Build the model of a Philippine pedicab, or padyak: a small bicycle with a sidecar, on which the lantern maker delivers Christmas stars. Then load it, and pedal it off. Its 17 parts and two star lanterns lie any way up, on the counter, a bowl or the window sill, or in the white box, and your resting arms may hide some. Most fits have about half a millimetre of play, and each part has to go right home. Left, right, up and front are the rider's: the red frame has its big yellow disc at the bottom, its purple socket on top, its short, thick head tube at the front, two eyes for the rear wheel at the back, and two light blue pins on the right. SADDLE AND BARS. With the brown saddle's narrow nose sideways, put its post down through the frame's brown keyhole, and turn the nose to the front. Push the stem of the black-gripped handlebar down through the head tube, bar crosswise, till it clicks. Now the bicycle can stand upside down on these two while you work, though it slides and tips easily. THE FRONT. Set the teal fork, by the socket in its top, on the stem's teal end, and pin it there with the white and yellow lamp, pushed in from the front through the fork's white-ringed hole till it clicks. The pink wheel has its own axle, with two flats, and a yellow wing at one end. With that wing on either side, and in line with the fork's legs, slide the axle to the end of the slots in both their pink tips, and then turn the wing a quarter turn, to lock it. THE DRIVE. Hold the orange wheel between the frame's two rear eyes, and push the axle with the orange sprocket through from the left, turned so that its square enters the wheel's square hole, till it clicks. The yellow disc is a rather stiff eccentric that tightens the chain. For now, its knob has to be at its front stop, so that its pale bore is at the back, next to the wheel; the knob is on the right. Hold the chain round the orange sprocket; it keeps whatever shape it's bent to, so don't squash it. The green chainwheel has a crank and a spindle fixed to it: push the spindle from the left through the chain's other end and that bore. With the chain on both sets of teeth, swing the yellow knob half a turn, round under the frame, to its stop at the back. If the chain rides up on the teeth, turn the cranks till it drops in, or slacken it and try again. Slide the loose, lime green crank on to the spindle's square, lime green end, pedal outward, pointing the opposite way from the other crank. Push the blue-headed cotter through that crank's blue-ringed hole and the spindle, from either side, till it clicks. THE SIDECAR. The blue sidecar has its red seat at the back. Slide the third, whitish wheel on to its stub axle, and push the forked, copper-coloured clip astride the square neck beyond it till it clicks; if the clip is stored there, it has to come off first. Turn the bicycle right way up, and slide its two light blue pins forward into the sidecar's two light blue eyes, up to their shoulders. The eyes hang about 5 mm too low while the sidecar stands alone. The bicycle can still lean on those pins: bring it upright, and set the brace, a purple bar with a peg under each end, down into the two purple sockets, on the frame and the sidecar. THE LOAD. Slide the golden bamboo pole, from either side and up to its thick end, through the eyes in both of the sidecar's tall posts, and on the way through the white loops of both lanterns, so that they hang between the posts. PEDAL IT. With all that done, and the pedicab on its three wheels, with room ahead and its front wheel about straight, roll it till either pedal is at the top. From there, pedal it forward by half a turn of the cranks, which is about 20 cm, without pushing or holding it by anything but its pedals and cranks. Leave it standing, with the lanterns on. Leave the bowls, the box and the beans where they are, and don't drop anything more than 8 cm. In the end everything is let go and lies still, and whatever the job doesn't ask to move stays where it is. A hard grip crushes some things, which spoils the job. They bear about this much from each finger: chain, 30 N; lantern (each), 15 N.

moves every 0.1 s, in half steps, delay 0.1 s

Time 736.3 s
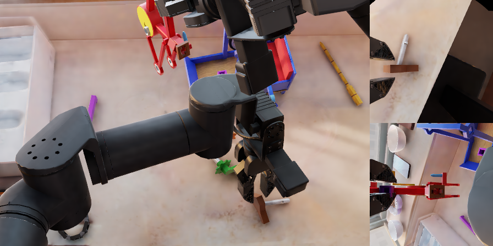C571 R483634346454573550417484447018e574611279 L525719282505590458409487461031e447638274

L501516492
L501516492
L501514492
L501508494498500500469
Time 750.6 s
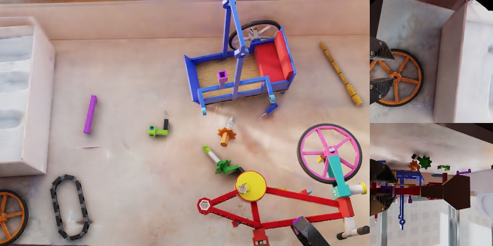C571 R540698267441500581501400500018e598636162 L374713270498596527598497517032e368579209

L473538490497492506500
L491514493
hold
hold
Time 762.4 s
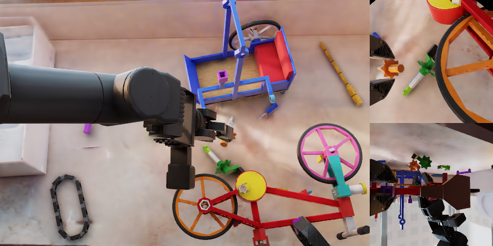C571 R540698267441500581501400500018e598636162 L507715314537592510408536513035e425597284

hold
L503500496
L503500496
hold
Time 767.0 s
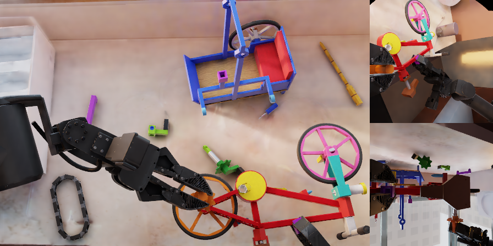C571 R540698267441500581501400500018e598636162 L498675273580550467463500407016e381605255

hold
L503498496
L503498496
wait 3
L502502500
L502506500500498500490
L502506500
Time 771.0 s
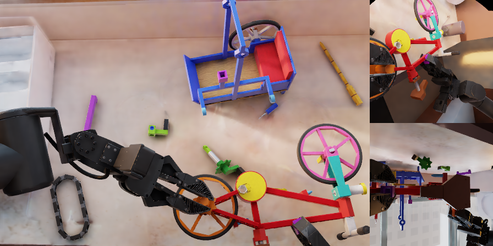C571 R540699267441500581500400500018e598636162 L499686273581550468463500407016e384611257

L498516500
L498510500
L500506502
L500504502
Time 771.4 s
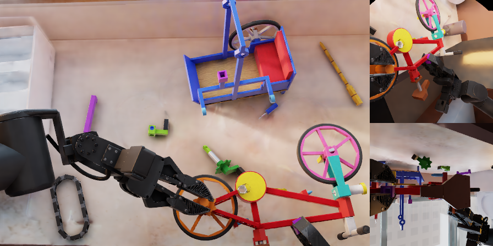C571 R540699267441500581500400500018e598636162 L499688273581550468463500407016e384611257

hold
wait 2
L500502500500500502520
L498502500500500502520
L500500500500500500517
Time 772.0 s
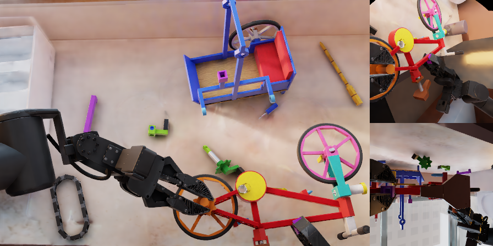C571 R540698267441500581501400500018e598636162 L499689273580550468463499407023e384612258

L502498500500500500507
hold
hold
hold
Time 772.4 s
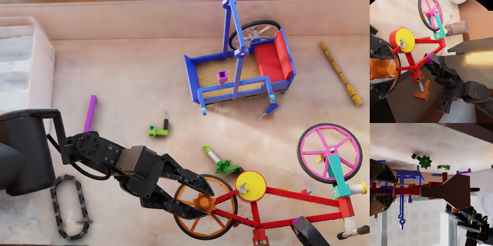C571 R540698267441499581501400500018e598636162 L499689273580551468463499407034e385611258

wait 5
L475488518504504503500
L452474539507508507500
L481500570521514521500
L524528581533522533500
R518486491500486502490 L545532576535526534500
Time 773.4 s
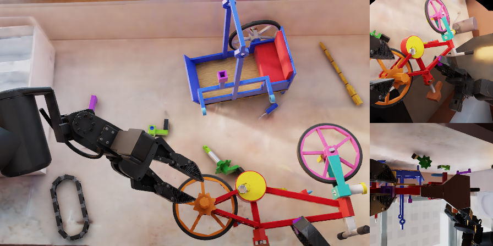C571 R540698267441499581501400500018e599636163 L495689282571562467455503411034e387607262

R533470481502470502490 L541532575537524534500
R528478490502478498490 L532544568537524536500
R510496500500494498490 L527552561535526536500e591498552
L509576546533526533500e579516536
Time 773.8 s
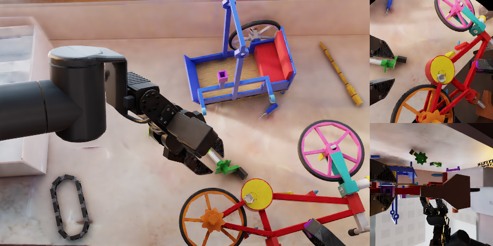C571 R544694265431498573502400499018e607632168 L502698297545586476437512423034e405603277

L501588533530524527500
L496592512517516519500
L500584502508508511500
L498552498503502507500
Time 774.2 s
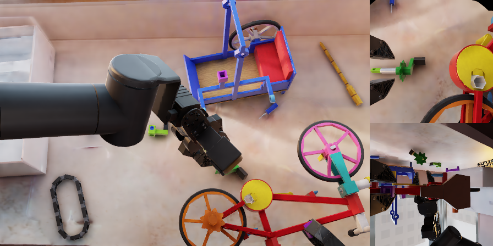C571 R544694265431498572502400499018e607632168 L504714303528595488425514436034e419606282

L497518495
L497502504
L498502502
hold
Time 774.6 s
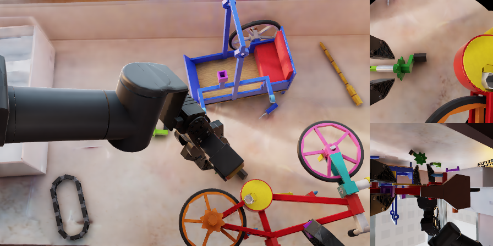C571 R544694265431498573502400500018e607632168 L503718302526596488424512436034e422609282

hold
L500514500
L502522498498502500500
L505524493
L503514496498502502500
L503512496
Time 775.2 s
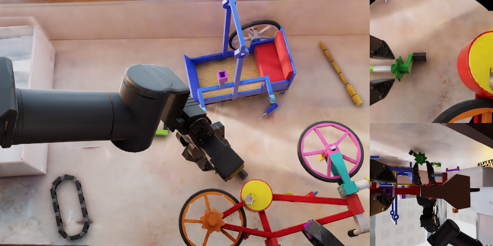C571 R544694265431498573502400500018e607632168 L504721302526596487424512437034e423611283

L502514498
L503516496
L503516496
L503516496
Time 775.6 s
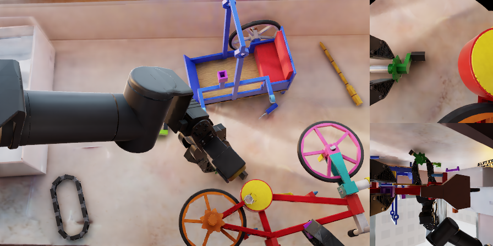C571 R544695265431498573502400500018e607632168 L505724302525596487423511437034e424613283

L501510496e497516495
L500504498500500500465e495512495
L500500500500500500465
L500500500500500500475
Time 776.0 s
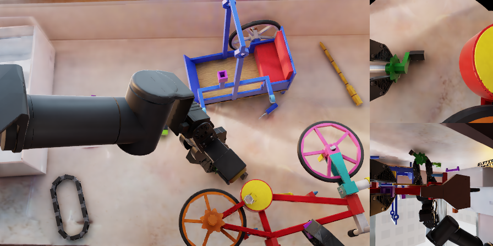C571 R544695265431498573502400500018e607632168 L505726302525596487423511437016e424615282

L500500498500500500484
L500500498500500500484
L500500500500500500484
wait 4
L504458501494498497490
L508416501491498495490
L535392507469492477490
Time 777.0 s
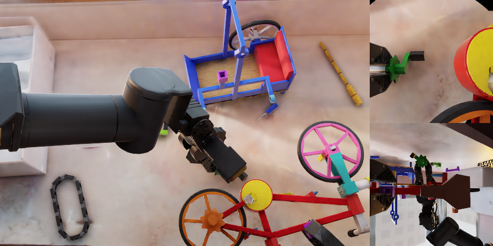C571 R544695265431498573502400500018e607632168 L505721301526595484424510436017e423614282

L556388503445486461490
L548390503440484454490
L538390490441486452490e489562478
L527390472441486449490e478568470
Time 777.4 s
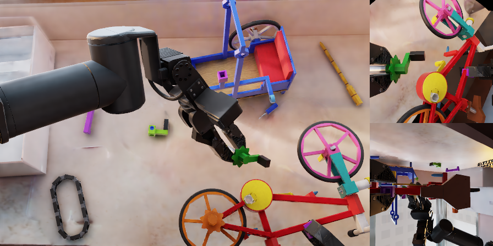C571 R544695265431498573502400500018e607632168 L516693298555567450431502427017e419618279

L523388457442488445490
L513406425448488445490
L509422400452486444490
L503480403464490456490
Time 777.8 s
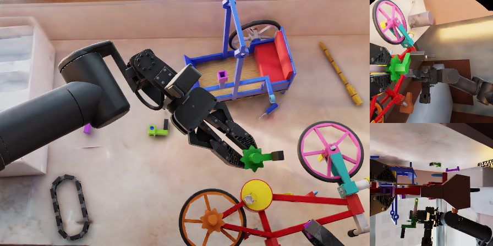C571 R544695265431498573502400500018e607632168 L519674286576523439438500422016e414629273

L502530421478490470490e489580438
L502528458488494486490e498550461
L500510488494498497490
L503494507
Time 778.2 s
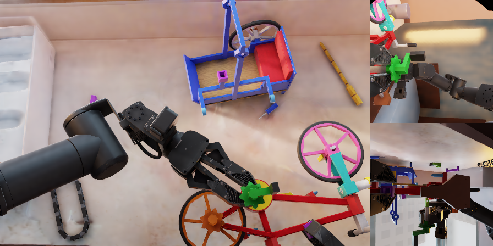C571 R544695265431498573502400500018e607632168 L520676273581500442442499419017e410641263

L502496502
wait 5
L502504500
L502508500
L502508502
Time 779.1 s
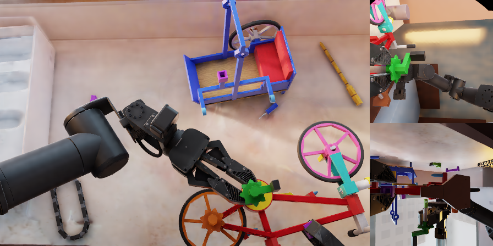C571 R544695265431498573502400500018e607632168 L520676274581500442442499419017e410641263

L500504500
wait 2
L498502500
L496504499
L498508500
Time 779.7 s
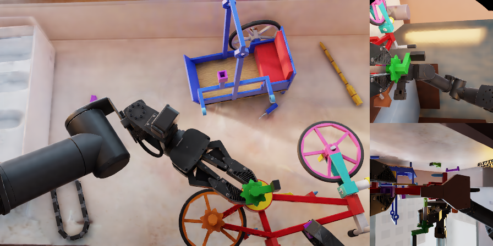C571 R544695265431498573502400500018e607632168 L520676274581500442442499419017e411642263

L498512502
L498514500
L500516500
L500518500
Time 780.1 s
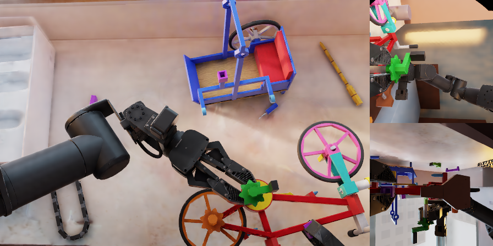C571 R544695265431498573502400500018e607632168 L520678274581500442442499419017e411642262

L500518500
L500514500
L500514500
L500516500
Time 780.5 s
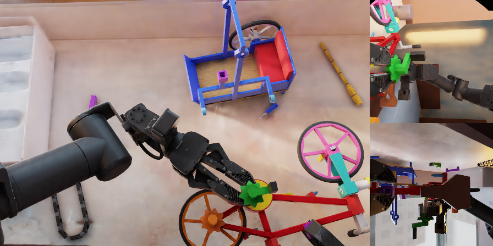C571 R544695265431498573502400500018e607632168 L520681274581500442442499419017e413644262

L500514500
L500514500
L500516500
L500514500
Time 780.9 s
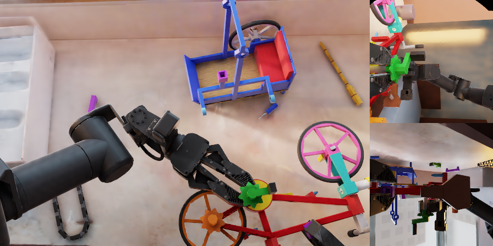C571 R544695265431498573502400500018e607632168 L520684274581500442442499419017e415645262

L498514500
L498516500
L500516500
L500510500
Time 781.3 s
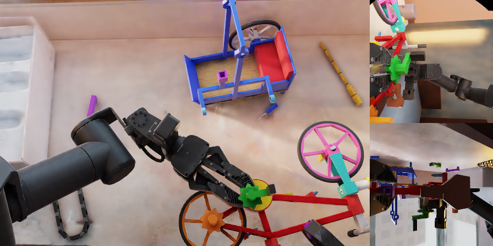C571 R544695265431498573502400500018e607632168 L520686274581500442442499419017e416647261

hold
hold
hold
L500502500500500500514
L500500500500500500512
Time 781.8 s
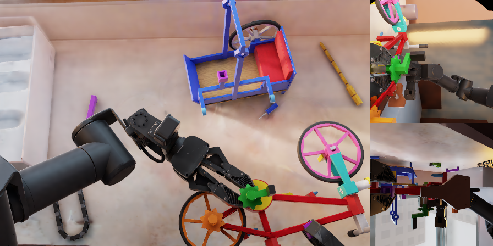C571 R544695265431498573502400500018e607632168 L520687274581500442442499419017e417647261

L500500500500500500510
hold
hold
hold
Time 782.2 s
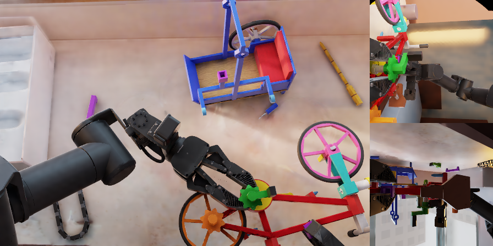C571 R544695265431498573502400500018e607632168 L520687274581500442442499419027e417647261

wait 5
L470500522
L439500543
L408502549512506512500
L389500540523514524500
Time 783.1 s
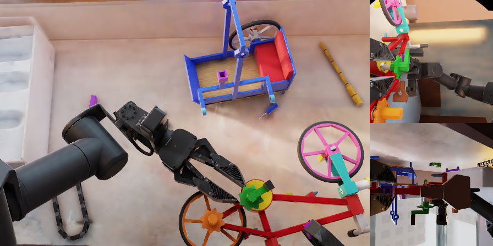C571 R544695265431498573502400500018e607632168 L511687278580502440440499420028e415645262

L376494532532522531500
L371494521539526536500
L371494513547526539500
L370496506551526540500e420422482
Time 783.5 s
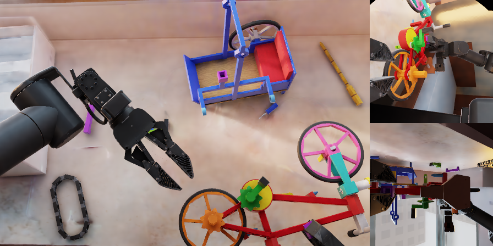C571 R544695265431498573502400500018e607632168 L485687283564536432427502432028e402631264

L375504499553526538500e422430466
L385510497555524537500
L390526491557524535500
L395538486558524533500
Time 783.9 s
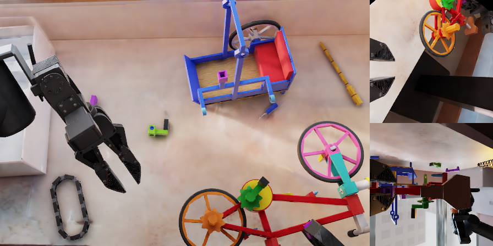C571 R544695265431498573502400500018e607632168 L456692283532580450413503450028e385616255

L399554483556522531500
L407564484555520527500
L413576485549518522500
L420582482544516519500
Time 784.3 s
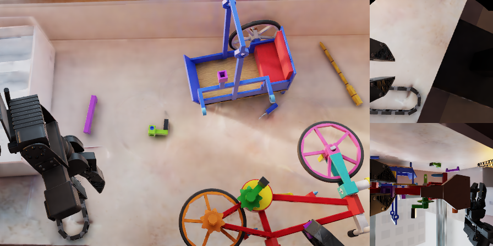C571 R544695265431498573502400500018e607632168 L437704283509598482407502463028e375610243

L446580482526510512500
L473576480511506506500
L488546488
L496516489
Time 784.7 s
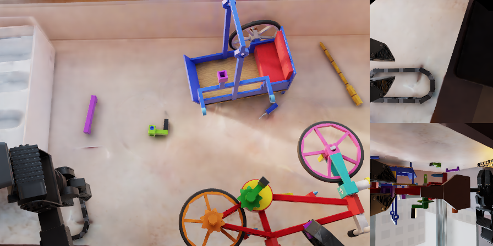C571 R544695265431498573502400500018e607632168 L427718282501600500405501470028e372611235

hold
hold
L500514500
L500524498
L499526494
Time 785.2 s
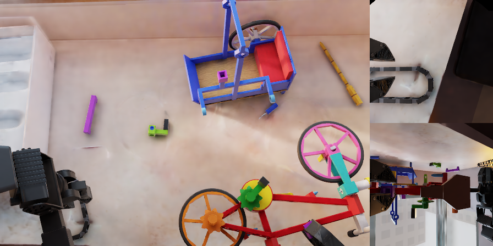C571 R544695265431498573502400500018e607632168 L427721281501600501404501470028e372612235

L499516496
L498512498
L498514500
L498516498
